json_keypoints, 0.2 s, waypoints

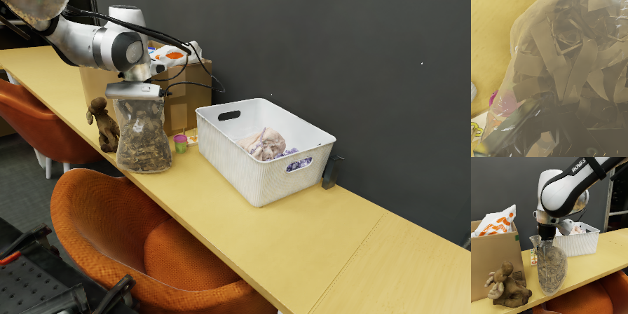R 730 213 123, 11 7 -99, -57 82 -1, 42. Camera 164 -445 544, 74 42 -53, 53 -85 7
{"arm": {"points": [717.4, 204.3, 242.1, 748.4, 187.0, 123.3, 712.6, 238.1, 122.8]}}

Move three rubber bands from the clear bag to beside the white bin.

{"arm": {"points": [714.8, 203.0, 241.7, 742.6, 176.1, 122.1, 701.4, 239.1, 122.0]}}
